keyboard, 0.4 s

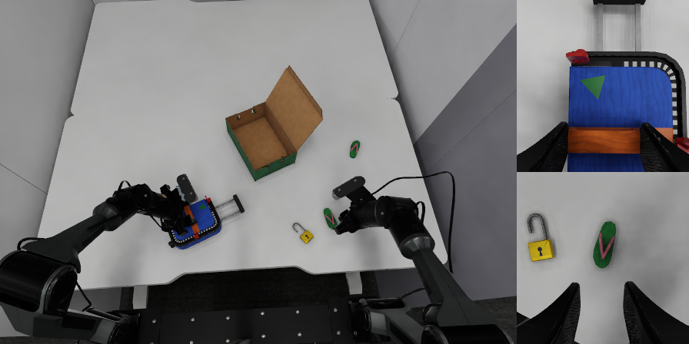R 228 803 265, -16 95 26, 86 0 51, 30. L -198 856 292, 35 92 16, 44 -1 -90, 52. Camera 939, 0 90 44, 100 1 0

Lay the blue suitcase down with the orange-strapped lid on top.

L> d46 r1 w1 e10 x4
